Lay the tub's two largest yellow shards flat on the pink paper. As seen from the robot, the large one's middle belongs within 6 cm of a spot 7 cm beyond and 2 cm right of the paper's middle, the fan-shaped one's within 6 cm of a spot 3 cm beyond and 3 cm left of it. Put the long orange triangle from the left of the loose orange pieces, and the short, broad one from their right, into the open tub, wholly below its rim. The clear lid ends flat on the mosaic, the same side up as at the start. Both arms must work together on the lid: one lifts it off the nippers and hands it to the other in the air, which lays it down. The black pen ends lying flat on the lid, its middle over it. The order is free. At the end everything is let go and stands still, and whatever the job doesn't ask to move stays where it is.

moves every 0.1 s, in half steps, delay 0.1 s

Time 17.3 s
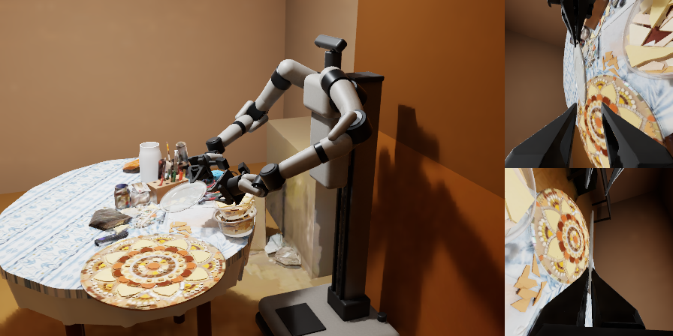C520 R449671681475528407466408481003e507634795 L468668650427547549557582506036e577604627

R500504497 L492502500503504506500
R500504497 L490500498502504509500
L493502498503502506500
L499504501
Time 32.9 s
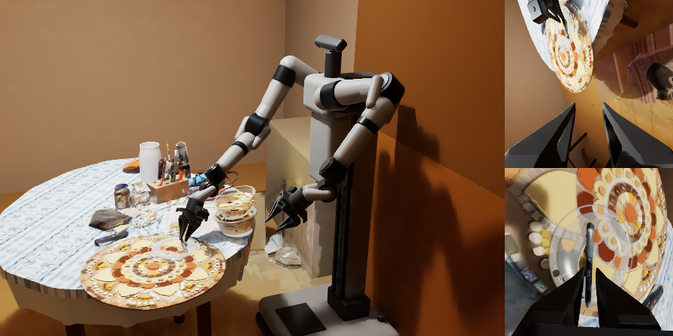C520 R442711652470578445416451476018e506635743 L515674604430571506571571494040e598577629

R501470507
R504456510 L501504501
R504448513501500499500
R516446523503492492506
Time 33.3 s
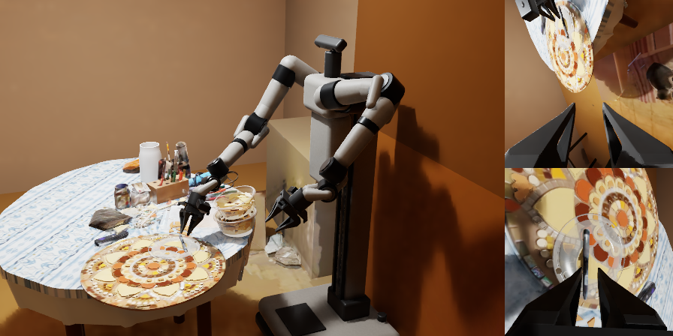C520 R444704652470577444416451477022e504636749 L515674604430571506571571494040e599577629

R528448534502486485506
R521462532502490487500
R521466535503490486505
R538462536504486480505
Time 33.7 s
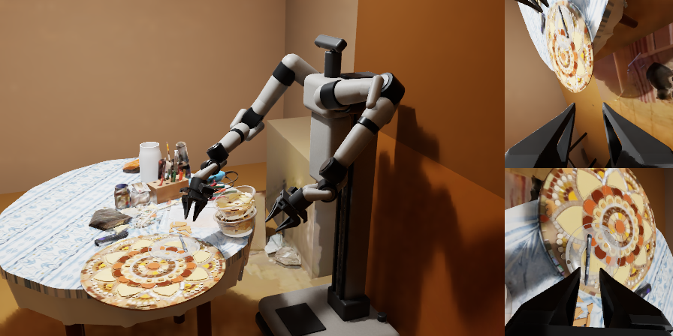C520 R449694656480579443414457471027e501633758 L515674604430571506571570494040e599578629

R540450534502486482500
R532450538504486483505
R539454540504486480505
R539456540502486482500
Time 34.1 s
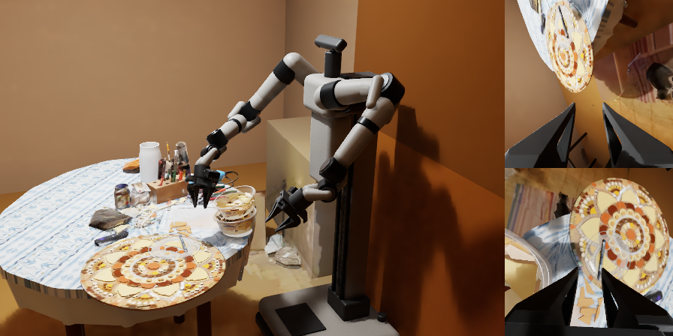C520 R459684662500582443413472460034e498628769 L515674604430571506571570494040e599578629

R542460540502486482505
R544464541501486480505
R539466540501486480500
R544474541501486483510 Le508506503
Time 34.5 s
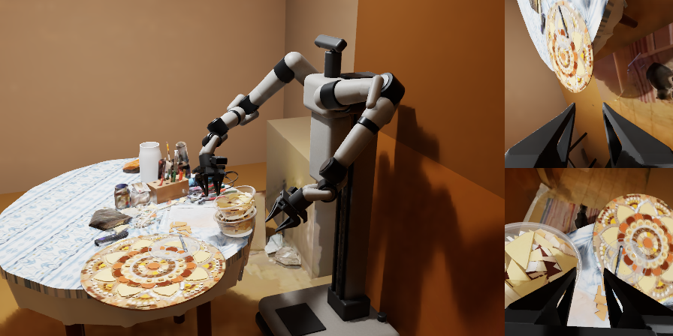C520 R469677670519581445414486450040e497624778 L515674604430571506571570494040e599578629

R551480543501486483510 Le508506503
R553486543501484480506 L492494500
R552494545501486480500 L490490501
R548496540501488483500
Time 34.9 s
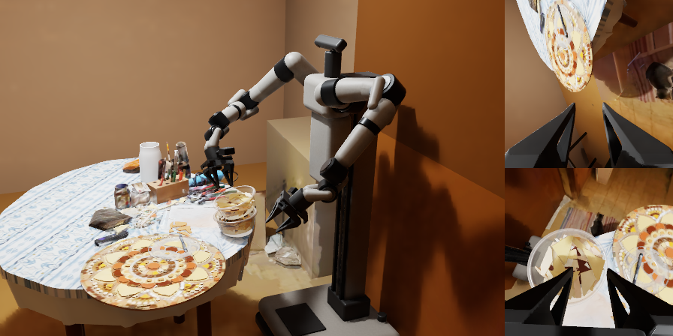C520 R479672678535578449419498441049e498621785 L515674603430571505571570494040e600578629

R545498534501488483500 L503502503
R530500524500492489500
R525510510499496493500
R525514501
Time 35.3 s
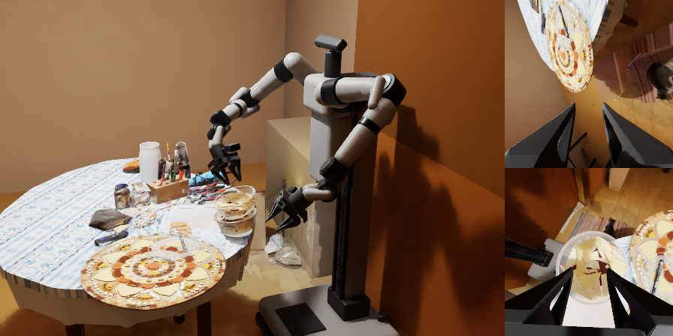C520 R486671684545575452423506436049e499620790 L515674604430571505571571494040e600578629

R527516497499496496500
R521514497
R512514495
R509514492
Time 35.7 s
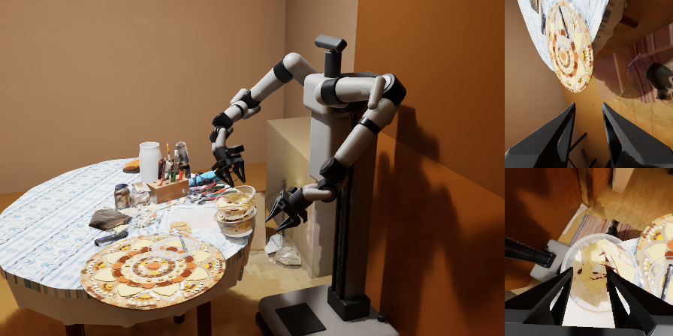C520 R490673684548574453425507435049e499621790 L515674604430571506571571494040e600578629

R507514490
R505514490
R503516492
R506516492
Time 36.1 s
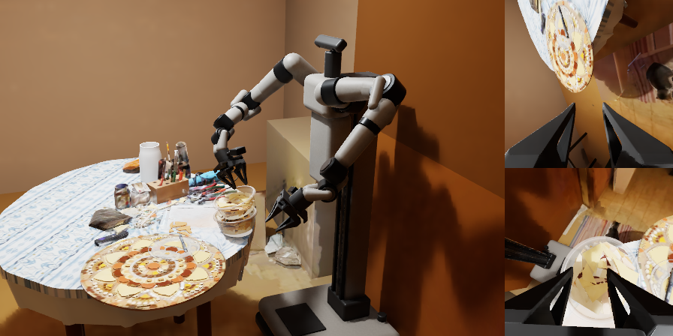C520 R492675683549573453425508434049e500623789 L515674604430571506571571494040e600578629

R503512494
R500510497
R499510499
R499508499
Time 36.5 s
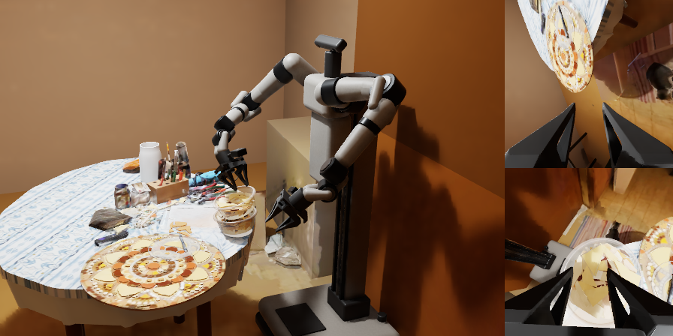C520 R493675682549573453425507434049e500623789 L515674604430571506571570494040e600578629

R499508499
R499508499
R499506499
hold
hold
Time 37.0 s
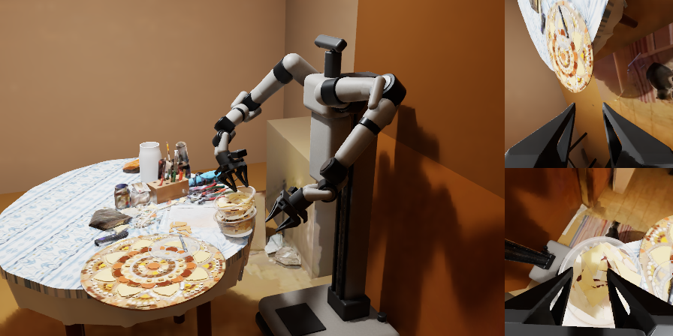C520 R493676682549574453425507434049e500624789 L515674604430571506571570494040e600578629

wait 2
R507510490500500497500
R515522484499500496500
R521528478497498494500
R522528480497498494500
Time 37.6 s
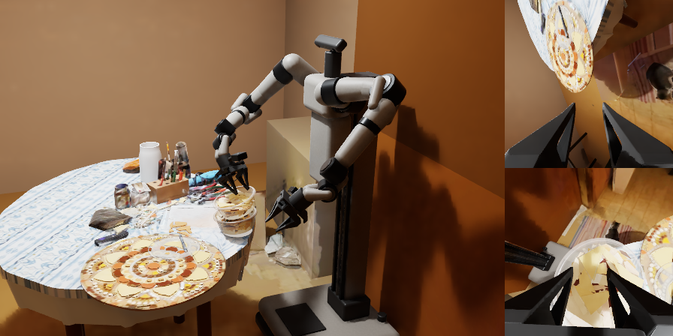C520 R494679680549573452425508434049e500626787 L515674604430571506571570494040e600578629

R515520484
R510512488
R506508492
R506508492
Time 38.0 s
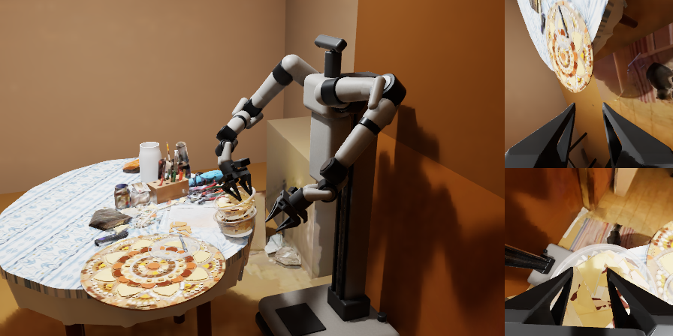C520 R497683677551571452425509434049e501629785 L515674604430571506571570494040e600578629

R507510493
R509512495
R506510497
R506510500
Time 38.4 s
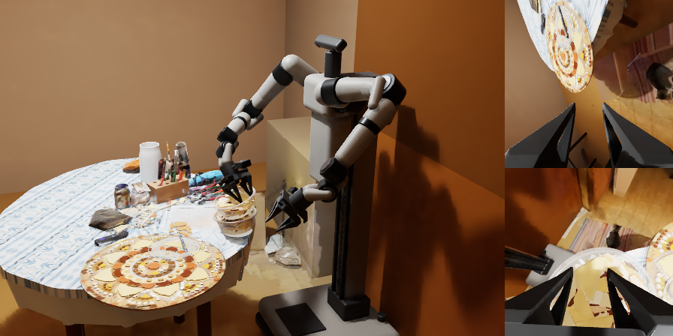C520 R497684675551571451425508434049e501630783 L515674604430571506571570494040e600578629

R506510503501500499477
R504510504501500499477
R504510504503500497487
R503508503501500499487
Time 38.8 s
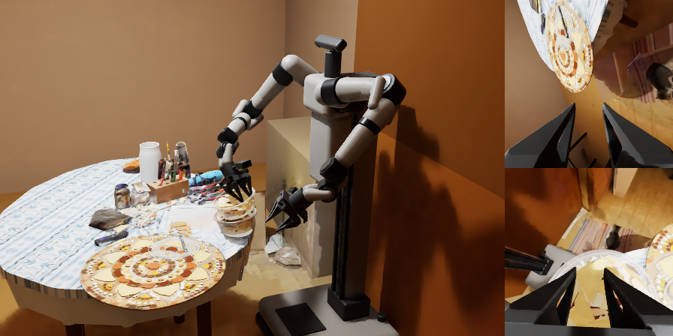C520 R498684675551571451426508434040e501630783 L515674604430571506571570494040e600578629

R501508504501500499487
R500500506
R500492506
R493478507
R483464511
R478446512
R473428506
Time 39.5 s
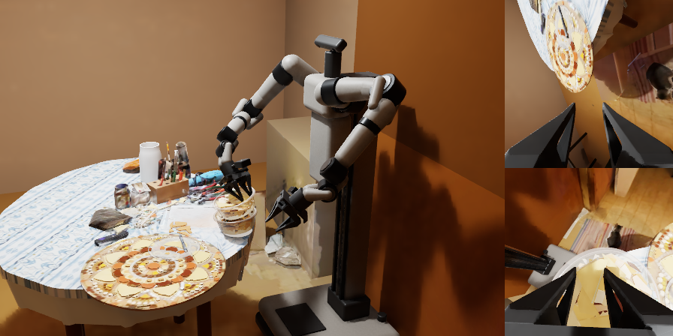C520 R497682676552571452426510434040e501629784 L515674604430571506571570494040e600578629

R480432502
R486444502
R493466504
R494478503
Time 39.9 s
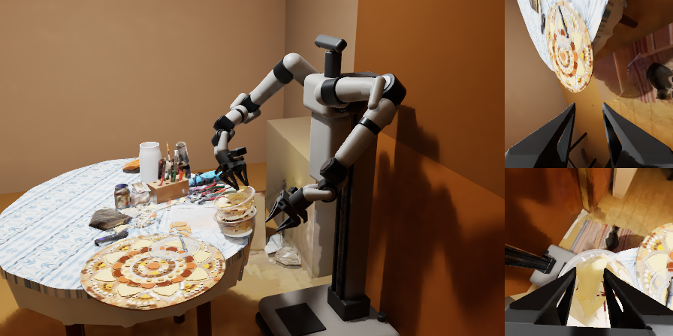C520 R493673677551571452425509434040e499625785 L515674604430571506571570494040e600578629

R499486501
R499486501
R499486501
R499486501
R497488500
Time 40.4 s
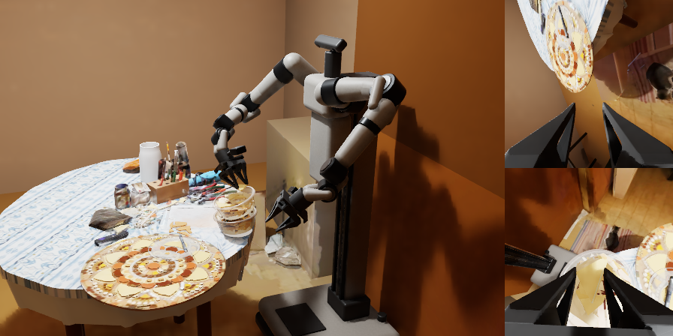C520 R493672677551571452425509434040e499624785 L515674604430571506571570494040e600578629

R499494499
hold
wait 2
R484504509500504500490
R468508519501508501490
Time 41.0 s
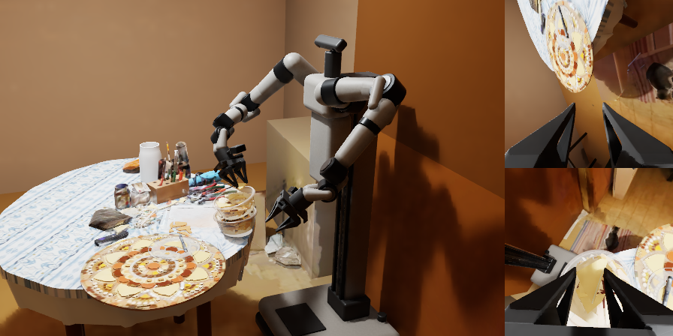C520 R493670677551571452425509434040e499623786 L515674604430571506571570494040e600578629

R451516532501512501490
R442522537501514501490
R443526539501514501490
R446528539501514501490
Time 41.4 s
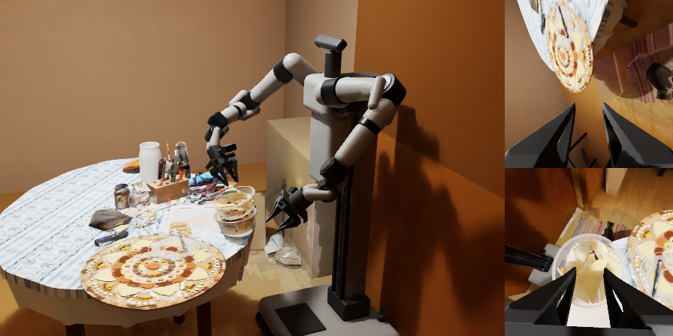C520 R483672683546572449420508440040e499623789 L515674604430571506571570494040e600578629

R445528537501514501490
R438528538503516503490
R462522524501510501490
R464522523500510503490
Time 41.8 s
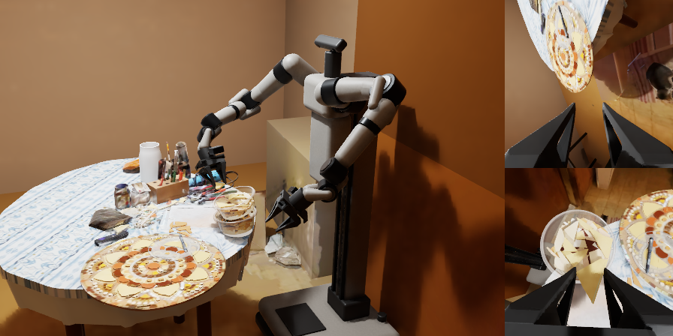C520 R472676690541574446415508448040e500622792 L515674604430571506571570494040e600578629

R452530531500512503490
R436536540501516504490
R461528528503512503490
R465530524503510503490
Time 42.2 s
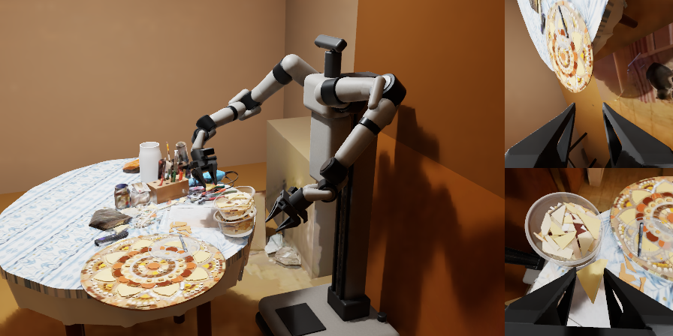C520 R463680695536574443411508454040e501623793 L515674604430571506571570494040e600578629

R455534528501512504490
R438542538501516504490
R465532524501510501490
R467532523501510501490
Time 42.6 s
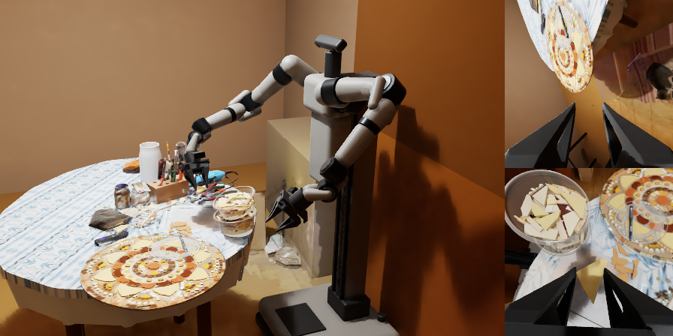C520 R454685701530575442408507462040e501624793 L515674604430571506571570494040e600578629

R460534521501510504490
R442546534503516506490
R469536523501510501490
R471534519500508503490
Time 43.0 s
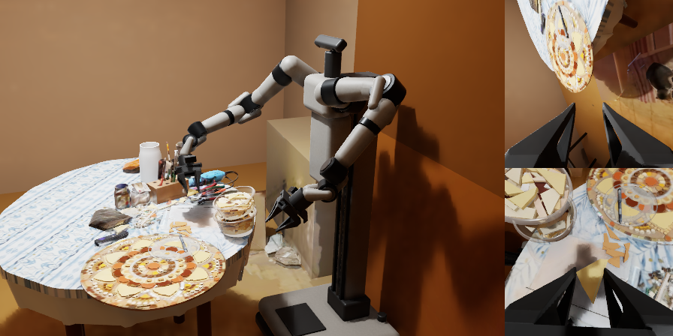C520 R446691707524577440405506470040e501626792 L515674604430571506571570494040e600578629

R461536520498510504490
R446546533501516504490
R458562531503512503490
R469570520503510503490
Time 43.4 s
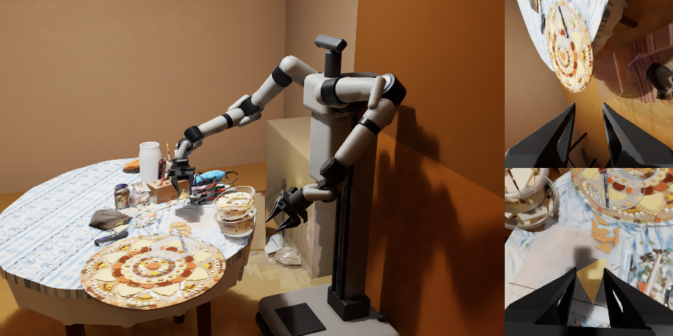C520 R437697712518577439403504477040e501629789 L515674604430571506571570494040e600578629

R490546501
R502546496
R499552496
R501550499
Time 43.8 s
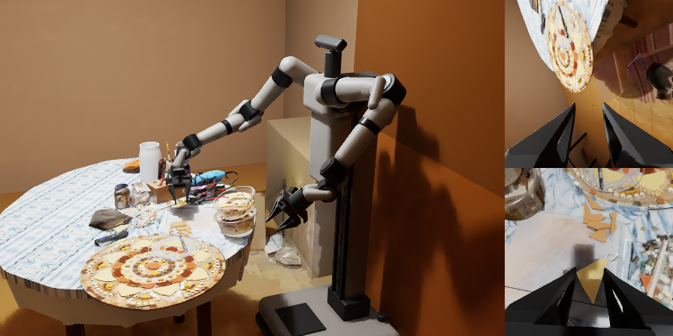C520 R433706714515578439402504480040e501632784 L515674604430571506571570494040e600578629

R509542498
R504528496
R500522497
R500514497499498501514
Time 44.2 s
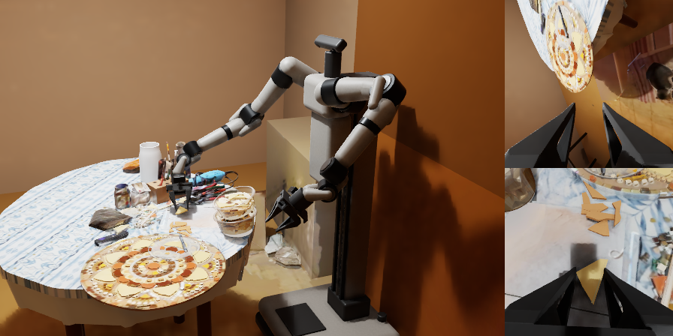C520 R434712714515578439402504481040e501634780 L515674604430571506571570494040e600578629

R501512499500498500513
R504508499501500501510
R506506497
R503504497
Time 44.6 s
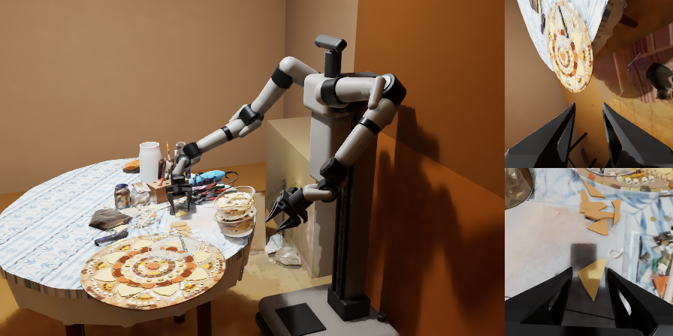C520 R433713714515577438402504480051e501635779 L515674604430571506571570494040e600578629

R503510503
R504490502
R504468499
R500456492506502500500
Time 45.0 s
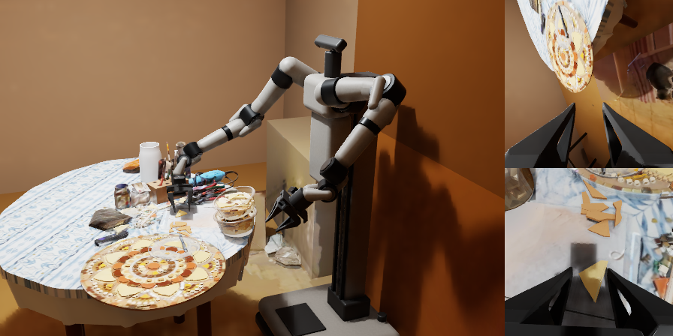C520 R435712713515577439402504480051e501634780 L515674604430571506571570494040e600578629

R496460490513506502500
R495466480520512504500
R494472476527518505500
R495480474529518505500
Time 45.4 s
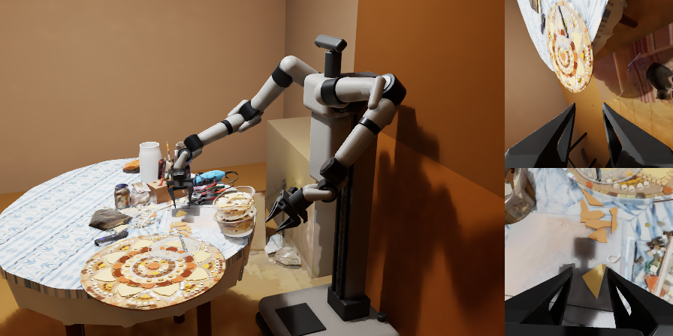C520 R435707711511584447401506488051e500631783 L515674604430571506571570494040e600578629

R497482470531518507500
R497482462531516507500
R500480456529514505500
R496486463529516505500
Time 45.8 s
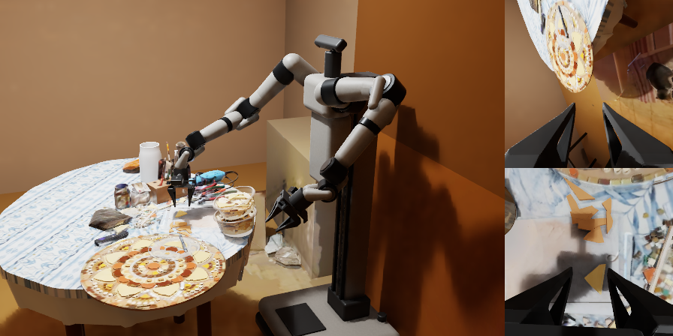C520 R435705707504594467400505503051e498627776 L515674604430571506571570494040e600578629

R495494474529516505500
R497504473518510505500
R498508472507504505500
R498510480504502502500
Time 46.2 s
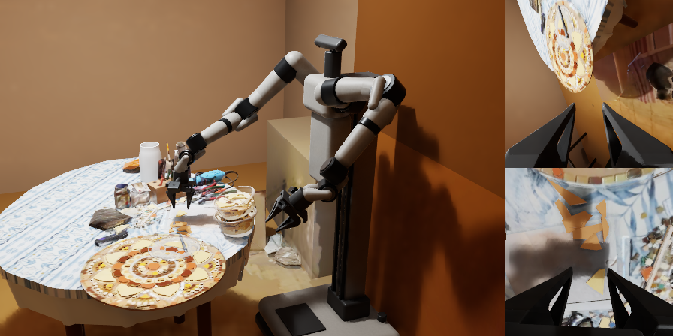C520 R435705702499598482401501513051e496625763 L515674604430571506571570494040e600578629

R496504490
R497506494
R495504491
R496508493
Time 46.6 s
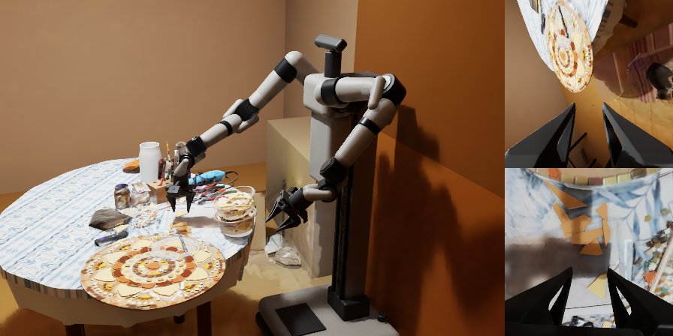C520 R435708701499599484401501514051e497625759 L515674604430571506571570494040e600578629

R496508493
R498510491
R500512492
R499506493
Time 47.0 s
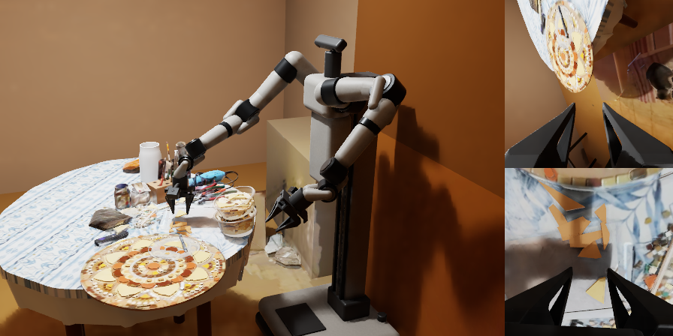C520 R434709700499599484401501514051e497625756 L515674604430571506571570494040e600578629

R499502496
R497498497
R497498497
hold
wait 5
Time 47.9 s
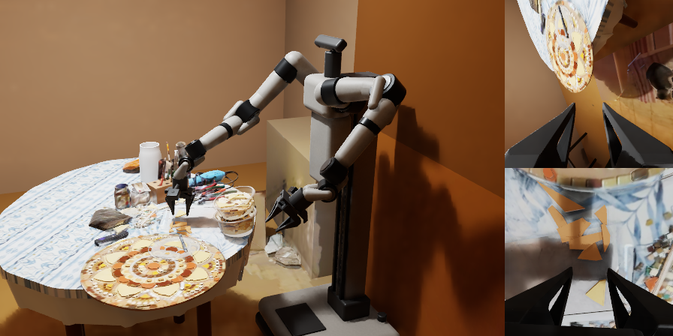C520 R434710699498599484401501514051e497625755 L515674604430571506571570494040e600578629

hold
R499512496
R500524492500498500500
R503528492
R506522492
R503512494
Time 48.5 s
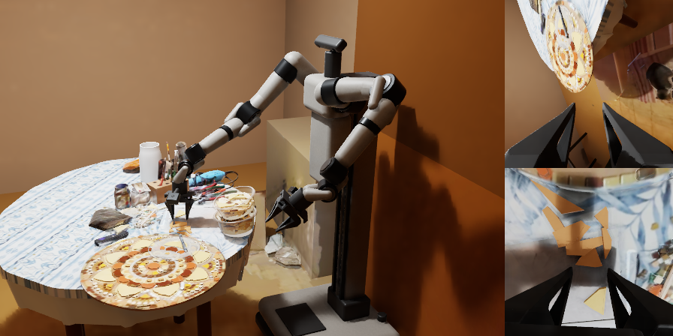C520 R434714698498599484401500513051e498626752 L515674604430571506571570494040e600578629

R502506496
R500508500
R499508501
R503508500
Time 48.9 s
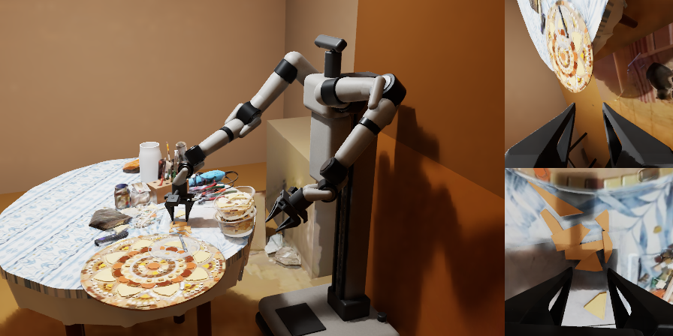C520 R434715697498599484401500513051e499626749 L515674604430571506571570494040e600578629

R503506497
R501506499
R500506500
R501506499
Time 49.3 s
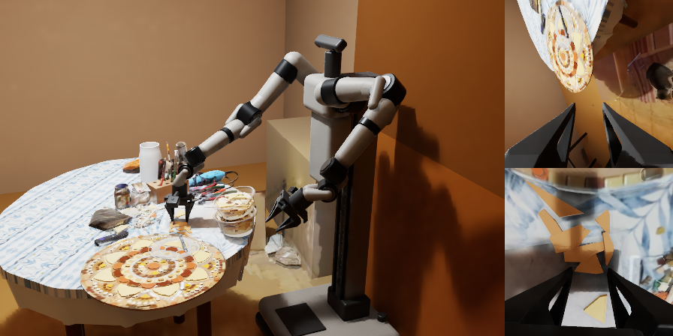C520 R434716697498599484401500513051e499626748 L515674604430571506571570494040e600578629

R503506500
R503504500500500500476
R503504503500500500476
R503506503501500499487
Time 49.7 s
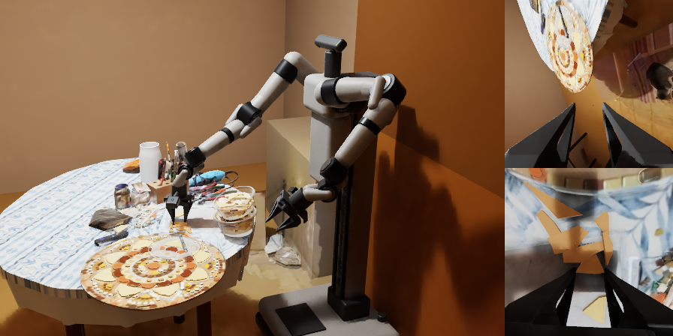C520 R433716696498599484401500513041e499626747 L515674604430571506571570494040e600578629

R506506503501500499488
R504504504501500499488
R504504502501500499488
R501498507
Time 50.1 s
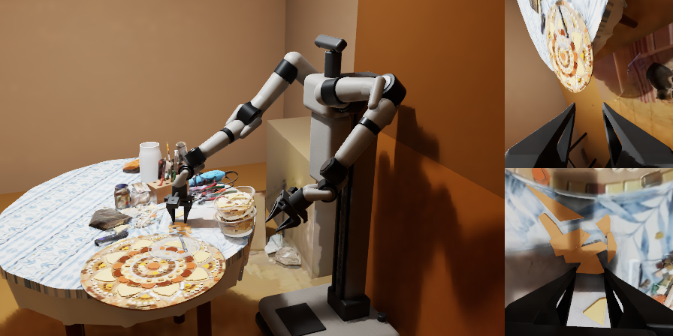C520 R434716695497599483401499512040e499626747 L515674604430571506571570494040e600578629

R501494513
R499492520
R495492529
R492486529
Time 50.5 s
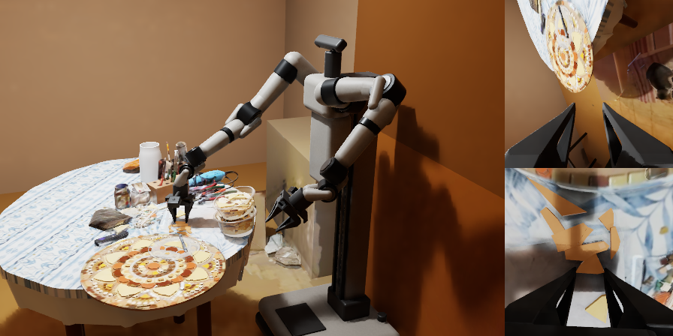C520 R435716698498599484401500512040e499626750 L515674604430571506571570494040e600578629

R495482524
R496454517
R495430513
R488426511
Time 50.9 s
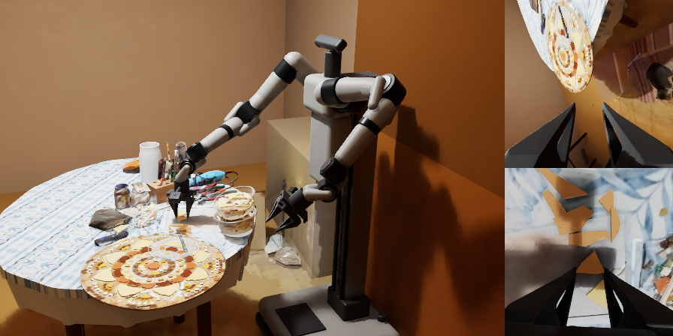C520 R436712702499599484401501513040e497626758 L515674604430571506571570494040e600578629

R486434508
R494464505
R497484500
R499492499
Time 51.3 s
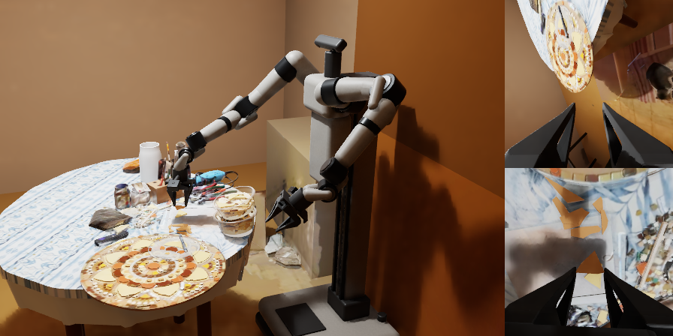C520 R434703704498599484401500513040e496623764 L515674604430571506571570494040e600578629

R499492496
R499490496
R499490496
R499492496
R499494499
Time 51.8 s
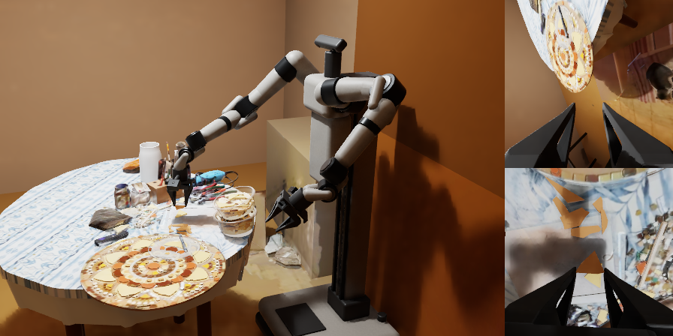C520 R434703704498599484401500513040e496623764 L515674604430571506571570494040e600578629

hold
hold
hold
hold
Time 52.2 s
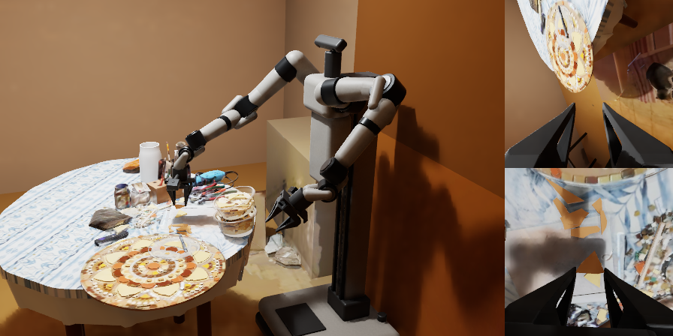C520 R434702704498599484401500513040e495622764 L515674604430571506571570494040e600578629

hold
R509494495499492499490
R516490491497486500490
R525476483497476500490
R533470480497466500490
R538462476497462500490
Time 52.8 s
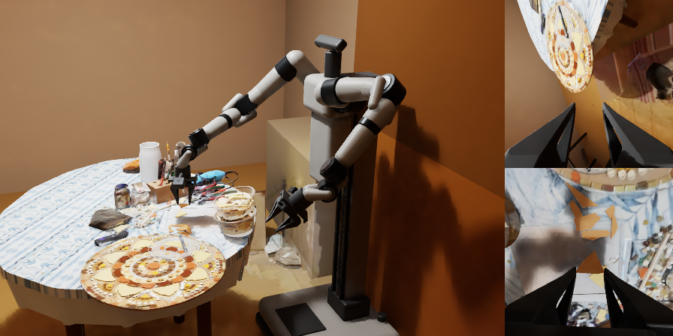C520 R439699701501599483400501500040e495621767 L515674604430571506571570494040e600578629

R539460478497462500490
R541462476497460500490
R539462475494460500490
R541462476496460498490
